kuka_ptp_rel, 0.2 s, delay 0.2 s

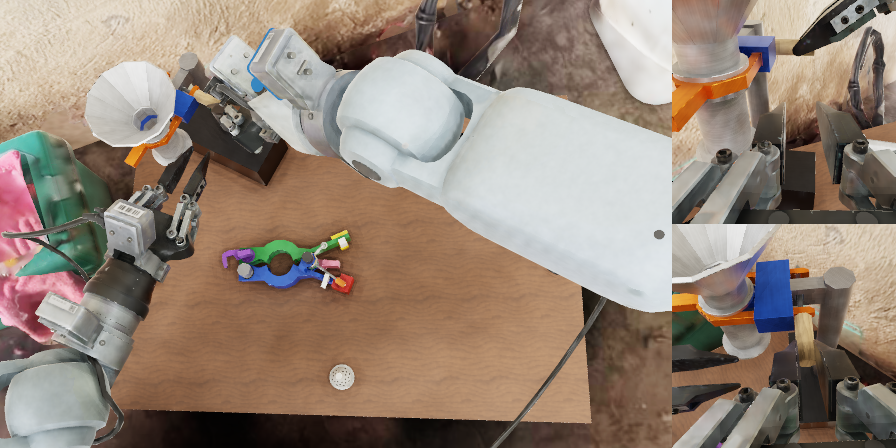R joints -10 38 -53 107 57 -22 -5, 458 15 329, 36 70 -61, 88 -47 -2, 12. L joints 46 -44 56 -109 -29 -19 -56, 403 41 305, 93 -33 -17, -34 -94 0, 20. Camera 147 -199 967, 26 11 -96, 3 -99 -11

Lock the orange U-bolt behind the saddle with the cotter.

R: PTP_REL {A1 0.07, A2 -0.02, A3 -0.10, A4 -0.01, A5 0.10, A6 0.12, A7 0.04}
R: GRIP(23.7)
L: GRIP(19.9)
